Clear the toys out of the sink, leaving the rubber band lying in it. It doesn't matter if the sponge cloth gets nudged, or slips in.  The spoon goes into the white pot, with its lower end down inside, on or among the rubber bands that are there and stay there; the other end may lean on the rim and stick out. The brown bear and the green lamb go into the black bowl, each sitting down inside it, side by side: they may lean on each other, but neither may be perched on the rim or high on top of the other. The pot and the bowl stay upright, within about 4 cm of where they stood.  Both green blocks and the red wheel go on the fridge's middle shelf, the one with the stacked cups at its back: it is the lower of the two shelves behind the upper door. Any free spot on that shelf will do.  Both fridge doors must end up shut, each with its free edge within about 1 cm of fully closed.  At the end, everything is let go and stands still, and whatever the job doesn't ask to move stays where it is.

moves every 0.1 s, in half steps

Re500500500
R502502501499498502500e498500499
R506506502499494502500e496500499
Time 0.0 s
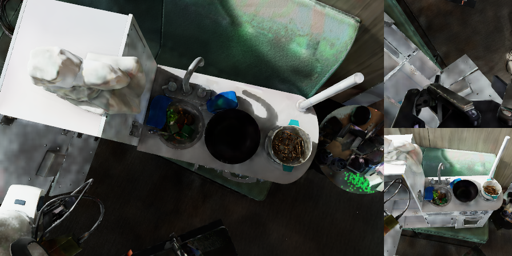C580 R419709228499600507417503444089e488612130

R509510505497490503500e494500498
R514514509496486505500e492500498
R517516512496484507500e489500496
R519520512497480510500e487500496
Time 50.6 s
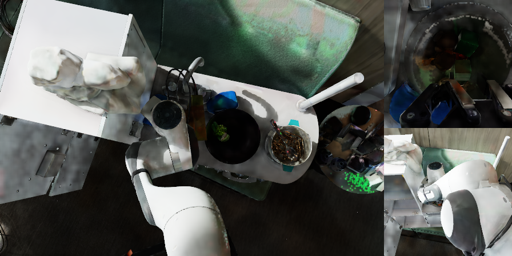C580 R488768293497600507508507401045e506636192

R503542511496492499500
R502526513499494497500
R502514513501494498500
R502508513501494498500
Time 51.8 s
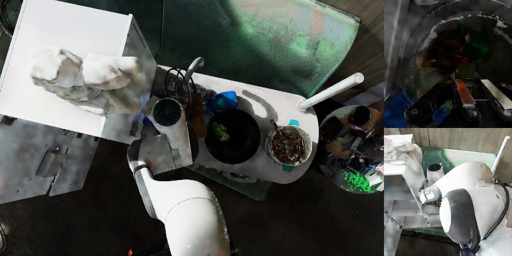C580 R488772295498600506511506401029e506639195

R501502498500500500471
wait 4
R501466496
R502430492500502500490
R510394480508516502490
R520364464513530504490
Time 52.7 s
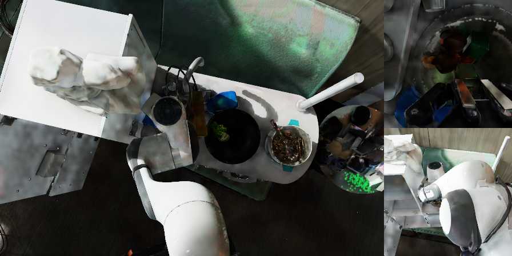C580 R489766296497600509508509401029e505637193

R527368450515536505490
R528384440515538505490
R514422442510530503490
R503456451503520503490
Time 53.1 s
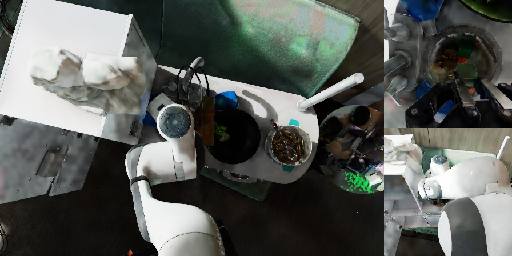C580 R493752294497599516496516401029e503628183

R495478463501514503490
R490488472501510503490
R492490479501508503490
R493488481499508502490
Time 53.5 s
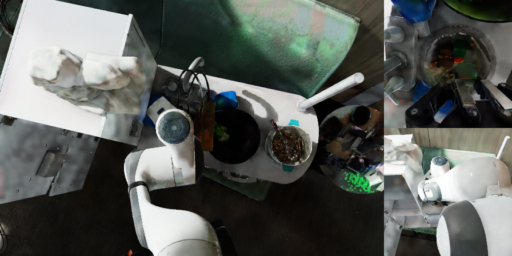C580 R493751291497599517492516402029e502626180

R495486484499506502490
R497486489
R499490491
R500496494
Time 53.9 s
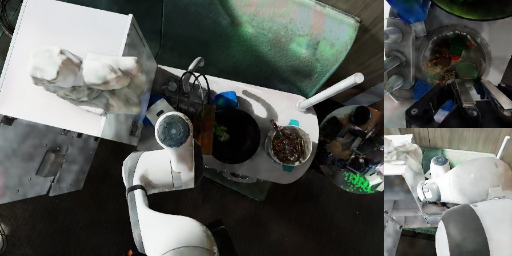C580 R493749289497599517490517402029e501624178

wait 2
R499504502
R501502504
R501502504
R501502504
R501502504
R499502504
R499502504
R499502504
R495502488503510499490
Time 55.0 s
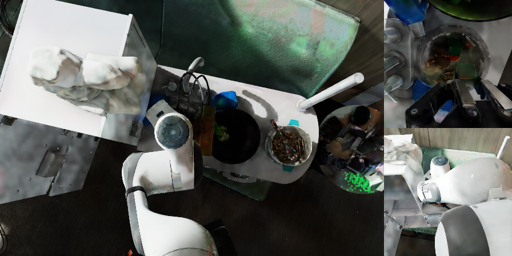C580 R493749289497599517490516402029e501624177

R490502472506520495490
R483504448511534493490
R479500428517542486490
R479496414520548483490
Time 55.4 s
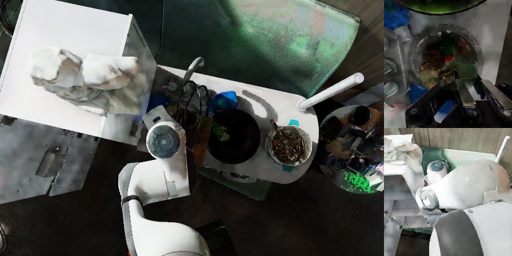C580 R491751285501598518477518404029e499623176

R480488403520550483490
R480484403522550484490
R480482405523550486490
R472486411525550487490
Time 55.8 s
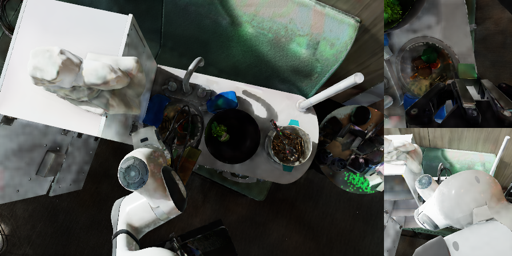C580 R486752272516596524453529417029e492618168

R463490417526550490490
R450496427528550492490
R441500435529550495490
R429504454528544496490
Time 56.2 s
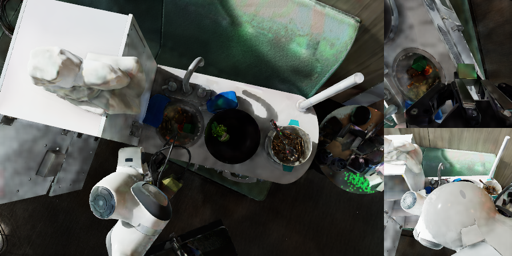C580 R478753263527592530435540435029e488616163

R419508470528538498490
R423510484525532500490
R420516502523526501490
R419522518522520503490
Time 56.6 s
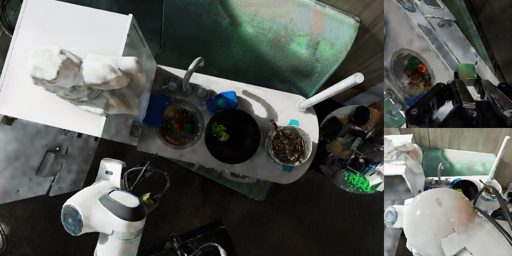C580 R468754259532588535426546451029e484616163

R412528531522516505490
R430526530515512505490
R430530536517512507490
R425530543520512509490
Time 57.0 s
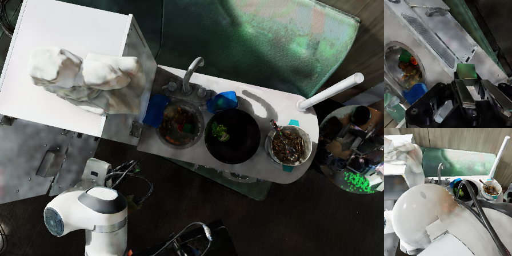C580 R457757262533586540421548462029e482619169

R417532549524514510490
R433528538518510508490
R434532544519512512490
R434532555524514518490
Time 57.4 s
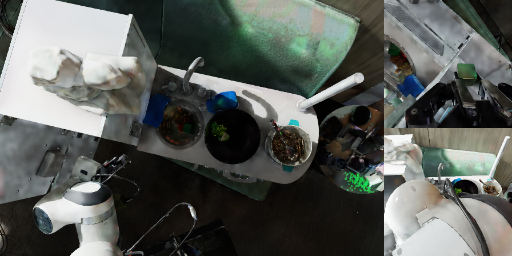C580 R446760268531583547416547474029e480623177

R443528553524514516490
R445532562527516521490
R444534570529518526490
R447534580534518532490
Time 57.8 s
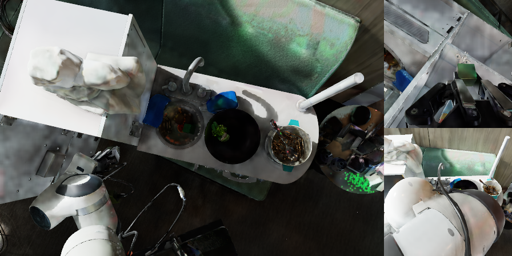C580 R439763275527579554410541486029e479627183

R450536583535518534490
R455538582535518536490
R456538580534518538490
R456536580534518538490
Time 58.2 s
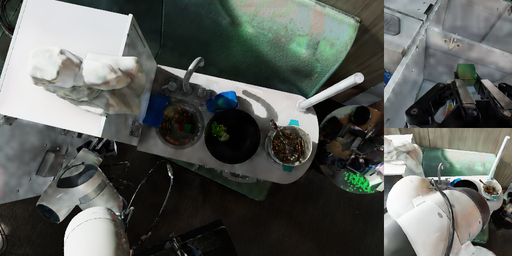C580 R433766289520571567403523505029e477635192

R455536582534518538490
R455534582535518536490
R454536580535518536490
R463530556524510524490
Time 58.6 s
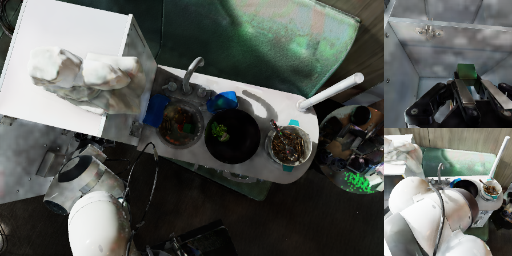C580 R429769299516563576402505517029e476641198

R468532548519506521490
R473532544516504516490
R479524533511502512490
R483528528508500507490
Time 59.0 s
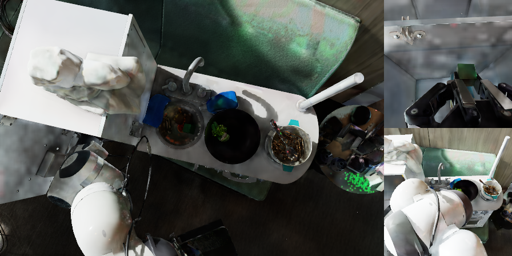C580 R427772307515557581403494522029e475648203

R486530525505498504490
R487530521
R489526515
R490526512
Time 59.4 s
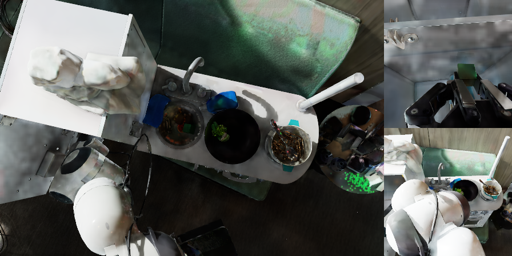C580 R426775310515556581403492523029e475651205

R492524512
R494524513
R496524513
R498526512
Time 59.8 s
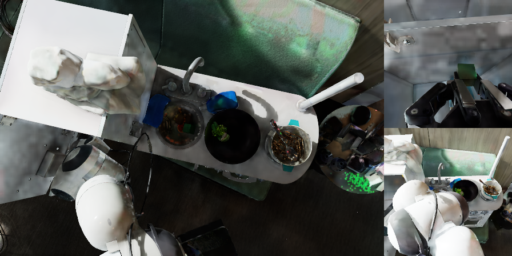C580 R426776312515556581403492524029e475653206

R497522510
R494520505500494500490
R494516500500494500490
R492512498500494500490
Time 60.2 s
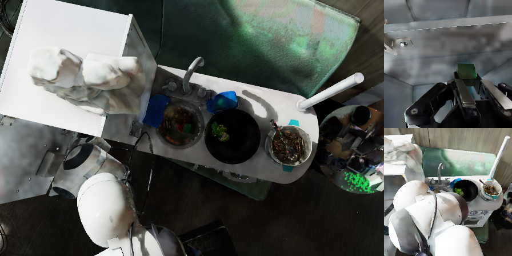C580 R427778313515556581403492524029e475655207

R492512498500494500490
R492510498500494500515
R495510496500494500515
R495508496498496499515
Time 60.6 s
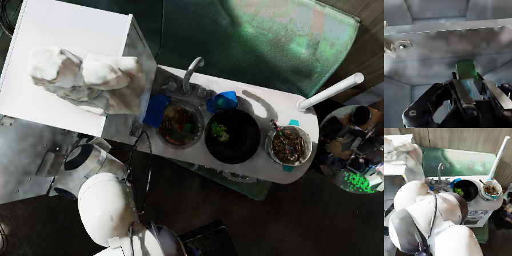C580 R426779313514555582403492522040e475656207

R497506497498498499508
R496502499
R496500499
hold
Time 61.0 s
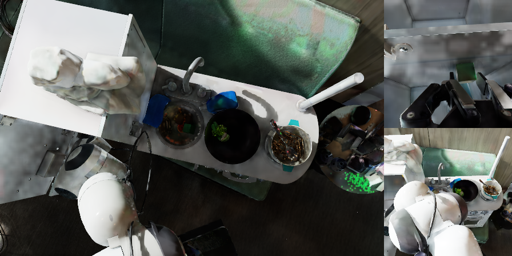C580 R426779313513556582403492521044e474656207

hold
hold
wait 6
R495476475
R490452451498498499500
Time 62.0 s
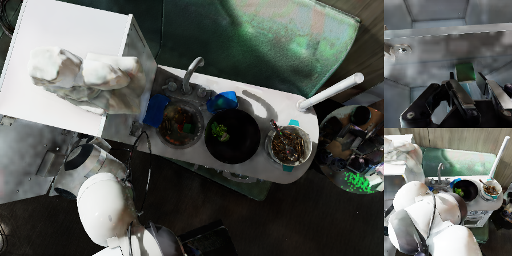C580 R426779313513556582403492521044e474656207

R501444425487494488500
R516438404478488478500
R525446414480488477500
R539450410476486471500
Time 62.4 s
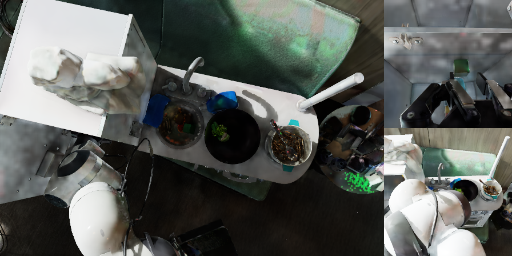C580 R424773303514562577402500518044e474647202

R547460404470484468500
R554464396464482461500
R555462392462480461500
R559460389462480461500
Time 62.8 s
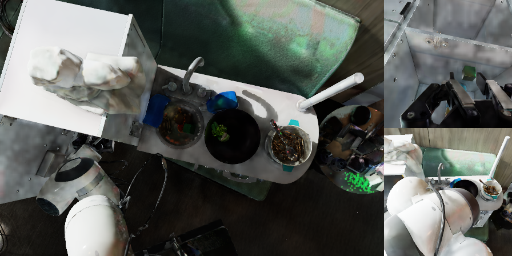C580 R429771293519571568402515511044e476640196

R561458389462478461500
R551466413472484470500
R558466418474482471500
R565468416472482470500
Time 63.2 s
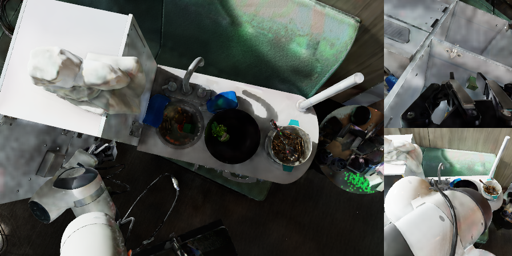C580 R434766281525578558405530500044e477632189

R564472424475484473500
R574468425474484475500
R584464426476484478500
R593462425474482477500
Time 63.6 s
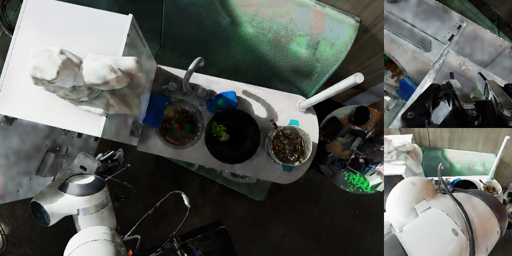C580 R443763272530583548409540488044e480626182

R576468438480486483500
R579468443481486486500
R585470445483486488500
R598468443481484488500
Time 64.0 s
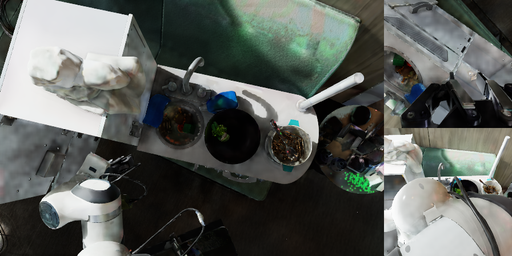C580 R451760268531585543412542480044e482622176

R585472451484486491500
R589470453484486491500
R592470456482484490500
R603470455480482490500
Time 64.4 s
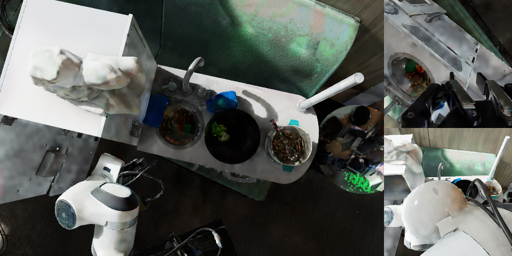C580 R464756264531588537414542471044e485618168

R586474460484484491500
R587476477484478491500
R587478492480472490500
R587480503480470491500
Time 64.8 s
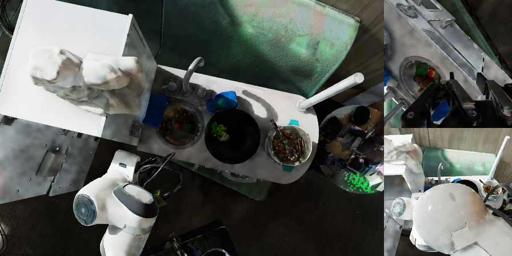C580 R474752263530589533418542462044e487616163

R580484526479466493500
R568488545479462493500
R551492550481462494500
R536502564482462496500
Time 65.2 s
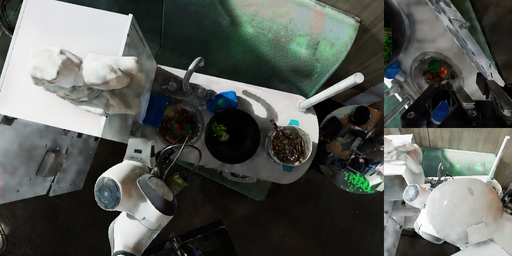C580 R485748271527591531427540444044e490617164

R527514574482460498500
R523520579481462500500
R522524583481462500500
R519524578483464501500
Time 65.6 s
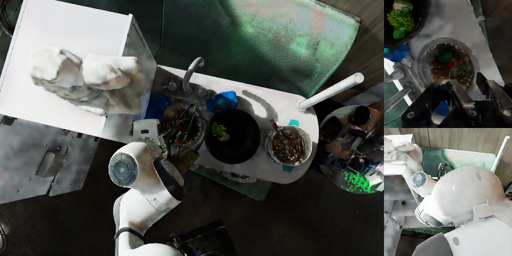C580 R488747281522593530437537432044e493619170

R516524568484468499500
R512522554484472499500
R507520536486480498500
R504518527486482498500
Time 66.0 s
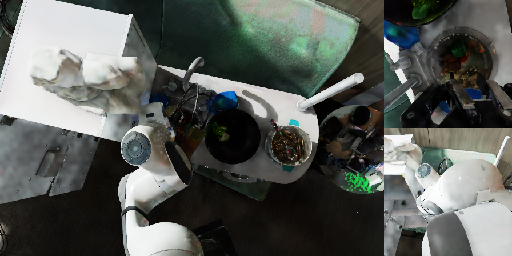C580 R491748291518594529446534423044e497623177

R504516520486486498500
R504514514488486498500
R505514512488488498500
R506516508488488498500
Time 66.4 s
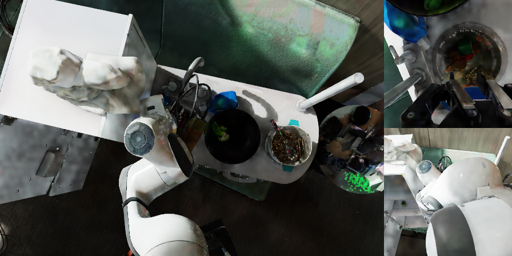C580 R491748296516594529451533419044e498625180

R504516508488490498500
R504516508488490498500
R503514503488492498500
R501514496490494499500
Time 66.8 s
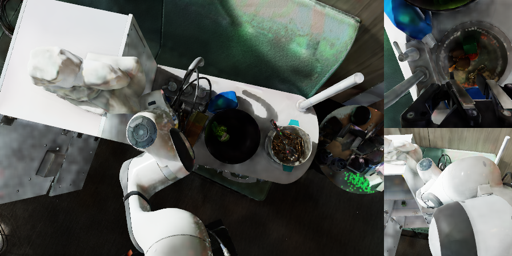C580 R492748299515595528454532417044e499627182

R501514492490494499500
R500514487490496499500
R500514485490496499500
R500514485490496499500
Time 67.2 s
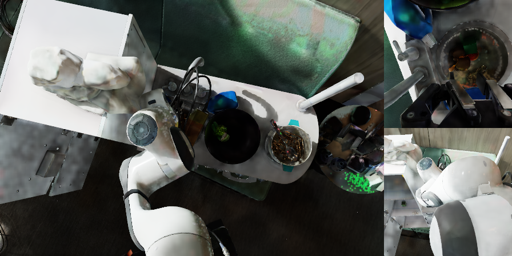C580 R492748299515595526455530416044e500627183

R502512488494496500500
R502508494
R501504496
hold
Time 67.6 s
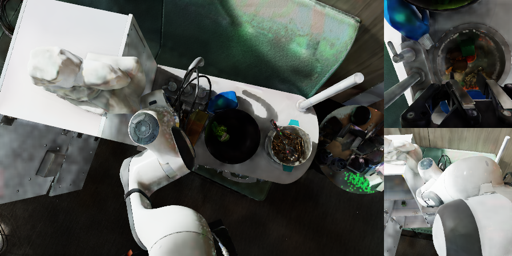C580 R492750298515596524456528415044e501628183

hold
hold
hold
hold
hold
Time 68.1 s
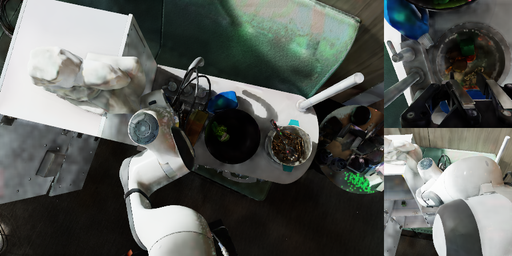C580 R492750298515596524456528415044e501628183

R505526510502510501511
R508554519503518503511
R512582529505526506509
R511600539506528506500
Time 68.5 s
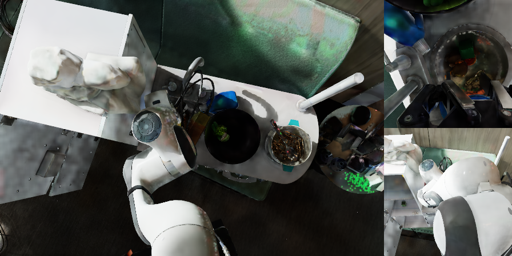C580 R494754298515596523451527417055e502629185

R504586539507524504500
R501572536508516502500
R499558531508512501500
R500550527508508501500
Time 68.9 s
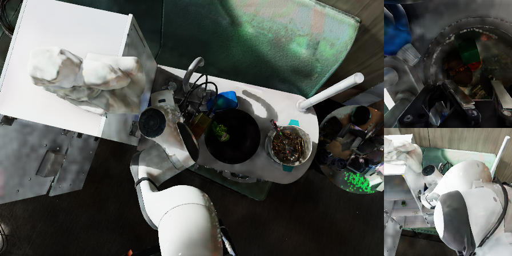C580 R495767301515597521442526422055e503637193

R499548523508506501500
R498536518507504498500
R499524516507502498500
R498512514507502498500
